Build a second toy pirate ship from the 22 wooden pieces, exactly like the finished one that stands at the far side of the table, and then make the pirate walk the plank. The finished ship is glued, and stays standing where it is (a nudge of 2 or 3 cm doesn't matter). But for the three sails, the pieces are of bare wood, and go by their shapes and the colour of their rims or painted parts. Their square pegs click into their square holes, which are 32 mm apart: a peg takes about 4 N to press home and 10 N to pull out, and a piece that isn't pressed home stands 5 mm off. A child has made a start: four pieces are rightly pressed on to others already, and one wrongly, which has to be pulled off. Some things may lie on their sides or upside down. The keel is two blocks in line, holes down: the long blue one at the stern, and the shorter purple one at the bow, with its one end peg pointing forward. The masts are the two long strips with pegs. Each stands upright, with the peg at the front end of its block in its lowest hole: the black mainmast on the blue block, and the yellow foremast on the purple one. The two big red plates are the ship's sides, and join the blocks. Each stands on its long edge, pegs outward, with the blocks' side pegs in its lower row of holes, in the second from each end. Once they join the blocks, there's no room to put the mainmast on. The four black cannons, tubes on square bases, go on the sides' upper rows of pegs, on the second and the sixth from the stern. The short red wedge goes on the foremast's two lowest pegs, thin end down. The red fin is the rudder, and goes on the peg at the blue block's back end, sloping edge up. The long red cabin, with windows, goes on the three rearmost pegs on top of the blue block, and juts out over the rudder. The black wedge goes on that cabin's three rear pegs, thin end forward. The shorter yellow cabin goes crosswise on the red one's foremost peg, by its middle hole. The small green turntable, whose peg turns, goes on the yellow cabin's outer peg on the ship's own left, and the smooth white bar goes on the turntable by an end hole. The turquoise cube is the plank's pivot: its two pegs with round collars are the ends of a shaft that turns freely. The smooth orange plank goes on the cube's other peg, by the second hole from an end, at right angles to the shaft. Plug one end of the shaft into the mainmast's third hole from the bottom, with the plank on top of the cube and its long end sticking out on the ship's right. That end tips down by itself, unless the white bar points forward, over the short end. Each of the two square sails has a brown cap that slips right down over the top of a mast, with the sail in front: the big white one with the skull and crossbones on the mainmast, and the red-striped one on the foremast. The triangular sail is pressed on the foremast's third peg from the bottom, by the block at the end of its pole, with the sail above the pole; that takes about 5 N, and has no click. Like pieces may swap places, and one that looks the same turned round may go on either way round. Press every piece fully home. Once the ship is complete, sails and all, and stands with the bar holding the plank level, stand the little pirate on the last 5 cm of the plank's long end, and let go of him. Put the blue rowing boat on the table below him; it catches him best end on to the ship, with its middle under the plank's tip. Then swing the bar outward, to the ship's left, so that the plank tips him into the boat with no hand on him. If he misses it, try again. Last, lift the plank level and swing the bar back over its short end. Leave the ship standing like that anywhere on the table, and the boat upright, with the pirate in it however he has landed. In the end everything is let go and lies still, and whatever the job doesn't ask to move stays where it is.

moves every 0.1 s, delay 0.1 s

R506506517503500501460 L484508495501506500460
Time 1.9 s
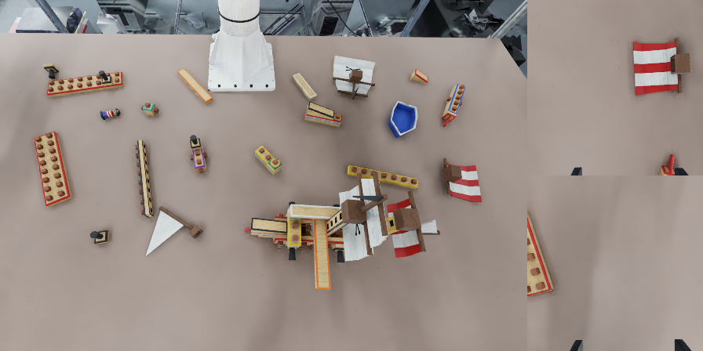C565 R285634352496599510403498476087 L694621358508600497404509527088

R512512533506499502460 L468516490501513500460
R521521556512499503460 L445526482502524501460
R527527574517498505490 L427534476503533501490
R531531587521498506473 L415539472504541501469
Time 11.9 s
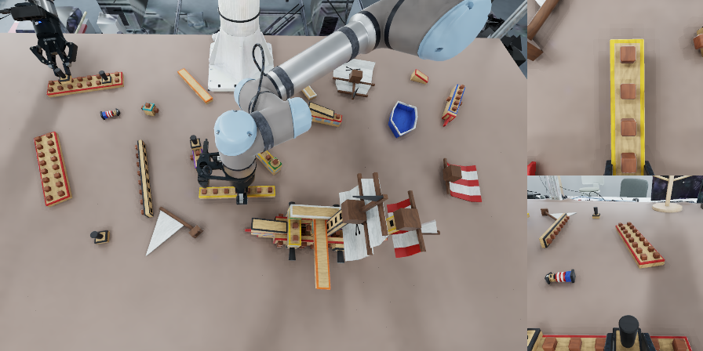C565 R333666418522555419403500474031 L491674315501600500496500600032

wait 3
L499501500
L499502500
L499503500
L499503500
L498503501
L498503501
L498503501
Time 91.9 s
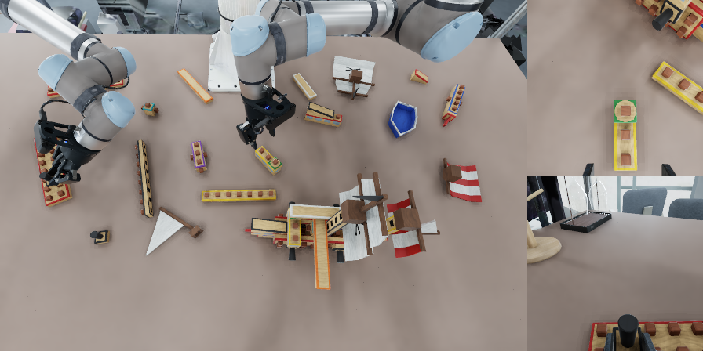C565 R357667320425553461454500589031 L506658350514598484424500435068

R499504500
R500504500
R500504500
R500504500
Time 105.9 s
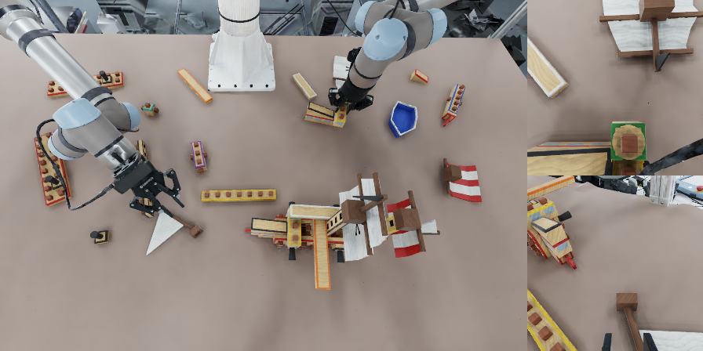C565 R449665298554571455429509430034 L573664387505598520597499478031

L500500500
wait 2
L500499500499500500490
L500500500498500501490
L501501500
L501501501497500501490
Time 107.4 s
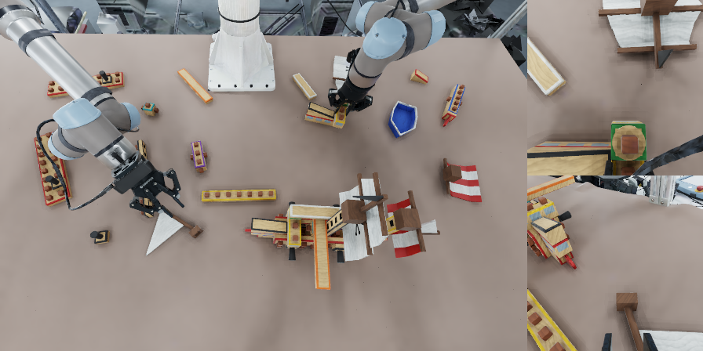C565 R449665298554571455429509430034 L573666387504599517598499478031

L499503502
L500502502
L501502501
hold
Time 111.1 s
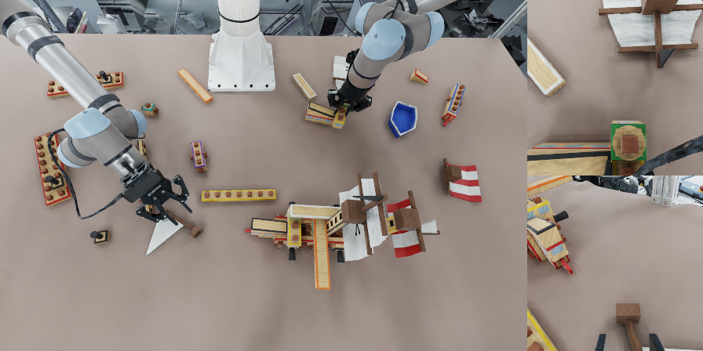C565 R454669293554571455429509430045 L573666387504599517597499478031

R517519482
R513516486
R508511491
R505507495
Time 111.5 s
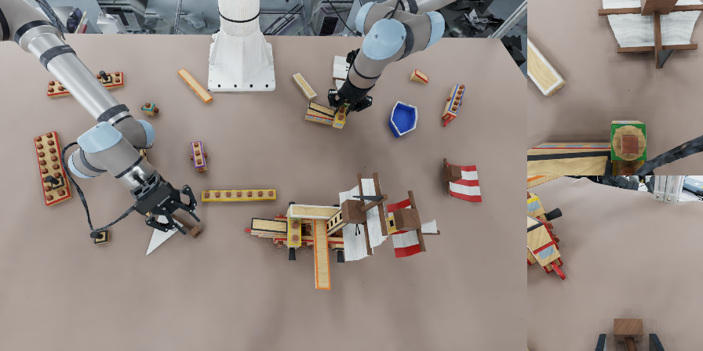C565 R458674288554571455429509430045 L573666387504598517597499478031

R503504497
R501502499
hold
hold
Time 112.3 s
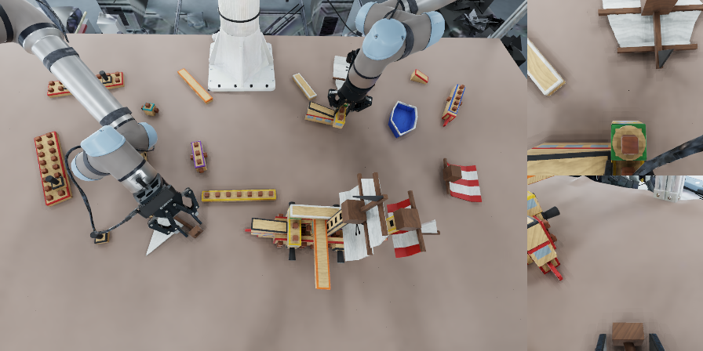C565 R459675287554571455429509430045 L573666387504598517597499478031

L500500500500500500512
R500500500500500500468 L500500500500500500512
R500500500500500500469
R500500500500500500469
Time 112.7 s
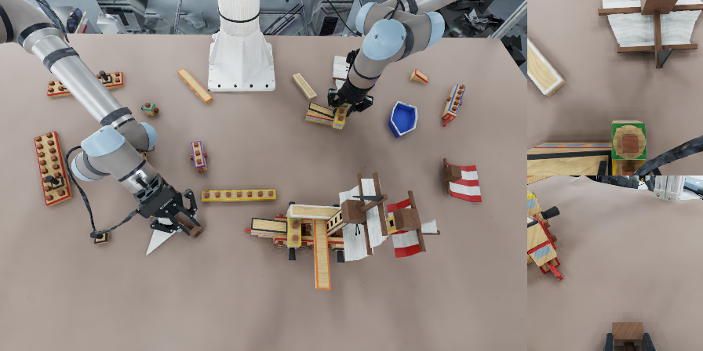C565 R459675287554571455429509430031 L573666387504599517598499478043

R500500500500500500469
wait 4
R500486500 L499486498
R500473500 L499471496
R502465502495496505490 L496463494499505500500
R502462503490491510490 L494458494499510500500
R506468509482484518490 L490469497498523499500
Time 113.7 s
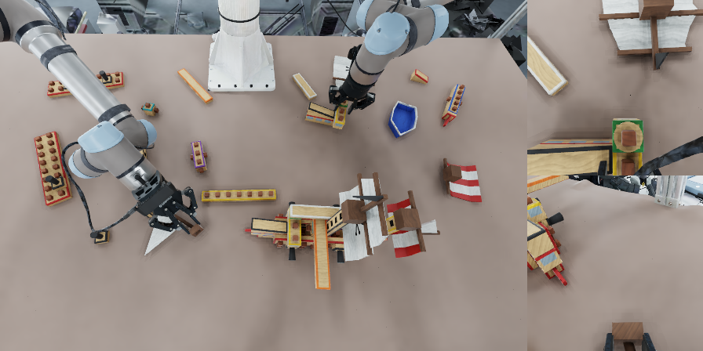C565 R460669288553572455431506428031 L572660386505599516597499476043

R509474513477478525490 L486480500497534499500
R512481517473473530490 L483490502497544498500
R514486520472471533490 L481497505497549497500
R514489520471469535490 L481501506498552496500
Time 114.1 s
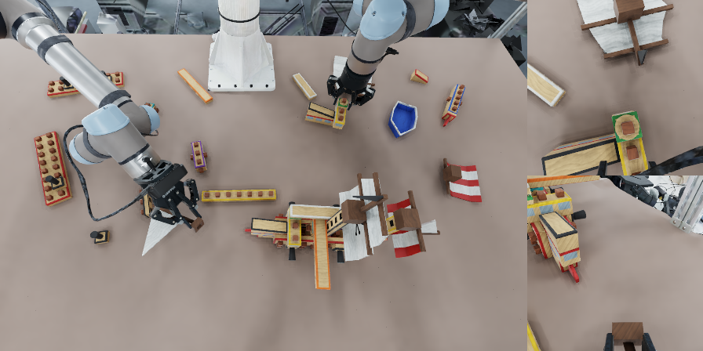C565 R462663290548572450444482419031 L570656386509599513589498454043

R514491520472469537490 L482503506499554495500
R514493519473468538490 L482504506501554494500
R513494519474468539490 L482505506502554494500
R513495519475468540490 L482505506503554493500
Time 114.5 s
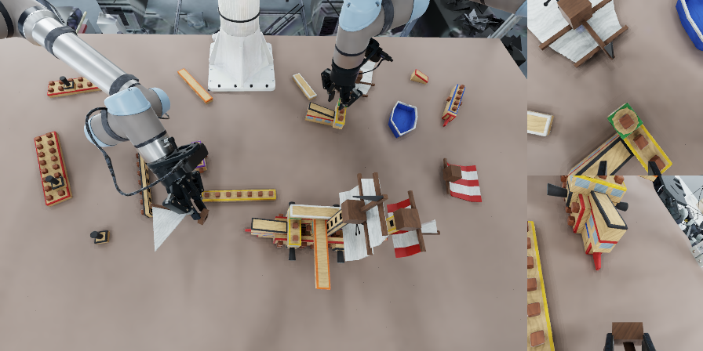C565 R466661296539573444481447418031 L565657388518598505555494417043

R513495519476468541490 L482506507504554492500
R514495519477468541490 L482506507505553491500
R515495518478468542490 L482507507505553490500
R515495518479468542490 L483507507505546490500
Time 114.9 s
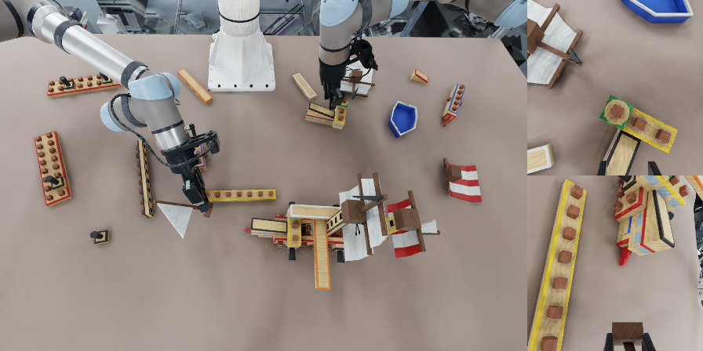C565 R469660299530573439518433428031 L561658389525597499518494402043

R515495518480468543490 L484507506505540491500
R515495519481468543490 L489505505504528493500
R516496519482469544490 L493503503503518495500
R516496520483469545490 L496502502502510497500
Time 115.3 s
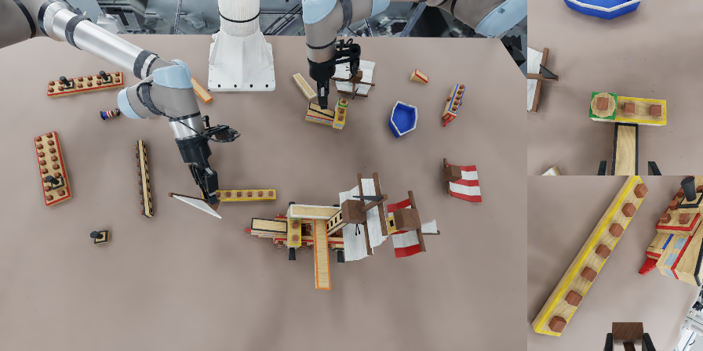C565 R472659304521571433558436450031 L557659391530595493484498401043

R517497520484470545490 L498501501501505499500
R518498521485470546490
R518499522486471547490
R518502521488472545490
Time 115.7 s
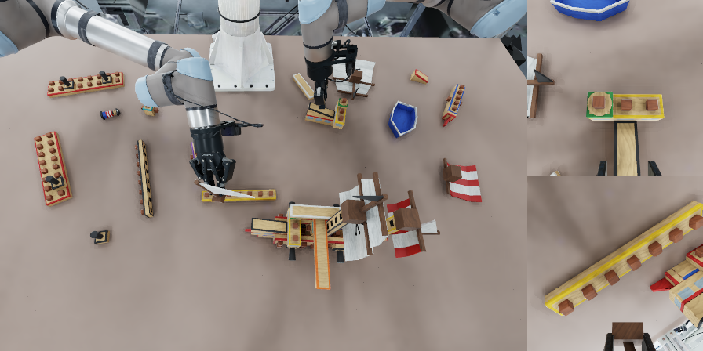C565 R477659309512568427591463480031 L556660391531595493478500403043

R517505520489474543490
R512516515493481533490
R508526510495487523490
R504523505497493513490
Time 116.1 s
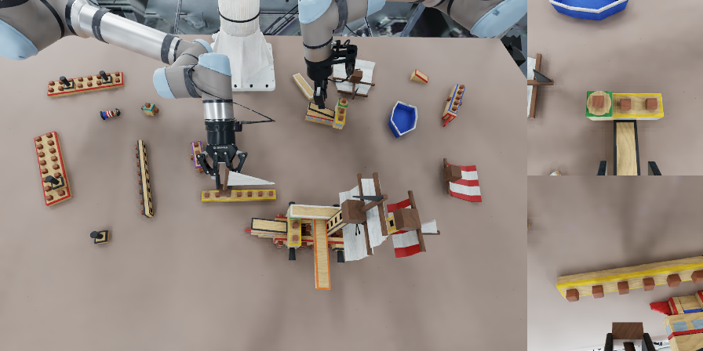C565 R481661314505564423600494501031 L556660391531595492477500403043

R502518503499496507490
R501510501499498503490
R501505500
R500502500
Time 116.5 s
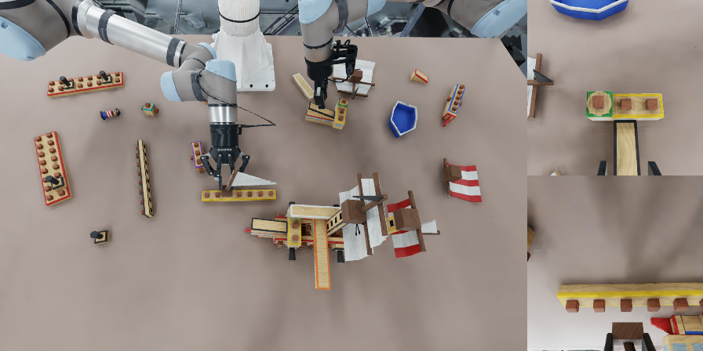C565 R481665314503564423600500504031 L556660391531595492477500403043

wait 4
R500501500
R500502500
R500503500
R500504500
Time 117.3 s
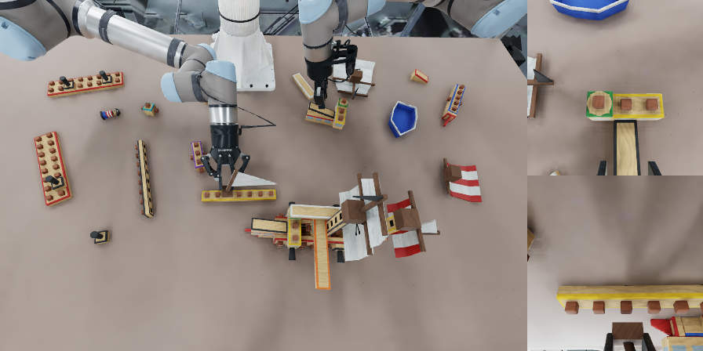C565 R481666314503563423600500505031 L556660391531595493478500403043

R501504500
R501504501
R501504501
R501504500
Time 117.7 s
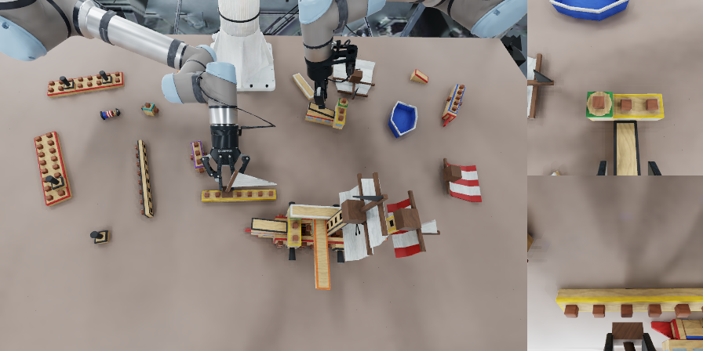C565 R481667314503563423600500505031 L556660391531595493478500403043

R501504500
R500504500
R500504500
R500503500
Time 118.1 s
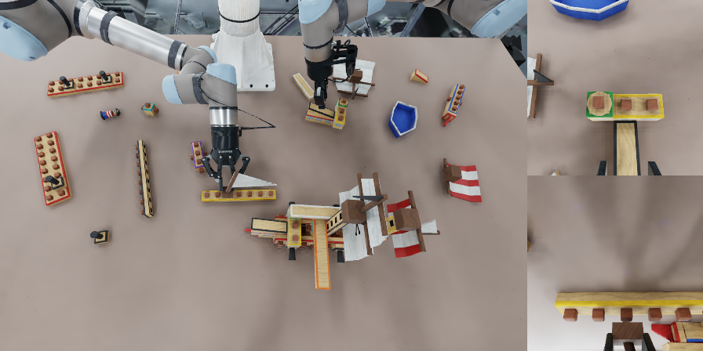C565 R481668314503563423600500505031 L556660391531595493478500403043

R500503500
R501503500
R501503500
R501502500
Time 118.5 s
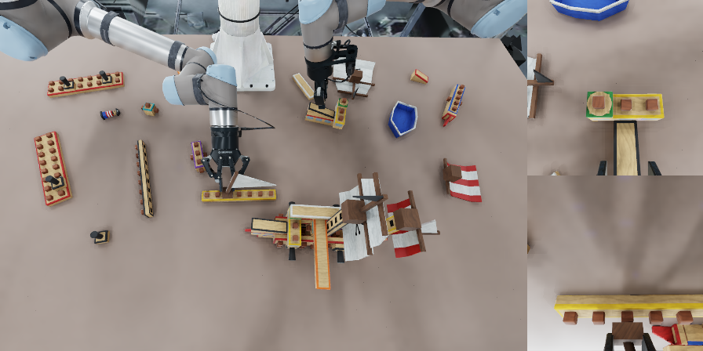C565 R481669314503563423600500505031 L556660391531595493478500403043

R501502500
hold
R500502500
hold
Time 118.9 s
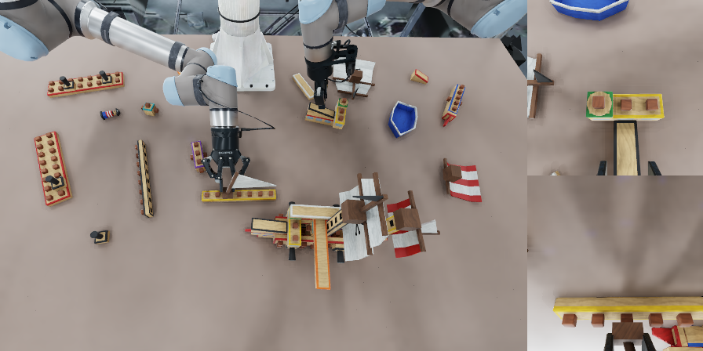C565 R481669314503563423600500505031 L556660391531595493477500403043

hold
R500502500
hold
R500502500
R500502500
R500503500
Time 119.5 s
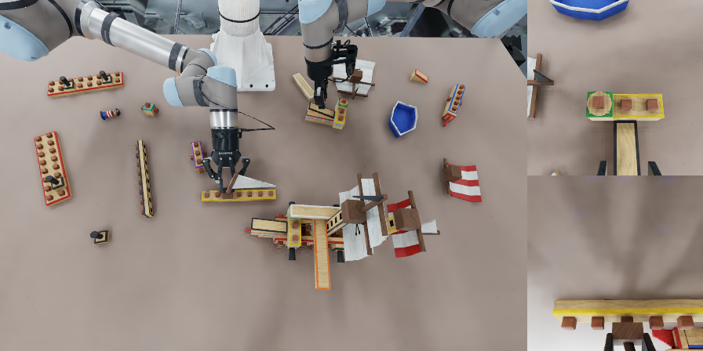C565 R481670314503563423600500505031 L556660391531595493477500403043

R500504500
R500504500
R500503500
R500503500
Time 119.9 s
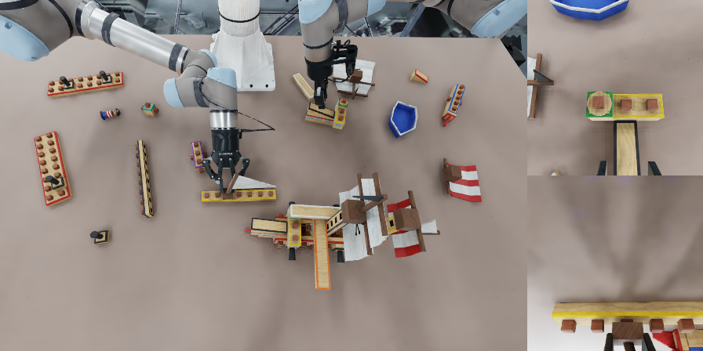C565 R481671314504563423600500504031 L556660391531595493477500403043

R500503500
R500503500
R500503500
R500502500
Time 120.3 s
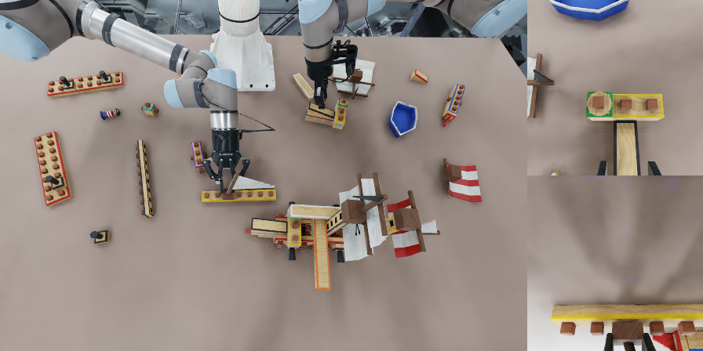C565 R481672314504563423600500505031 L556660391531595493477500403043

R500502500
hold
R500502500
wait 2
R500501501
R500502501
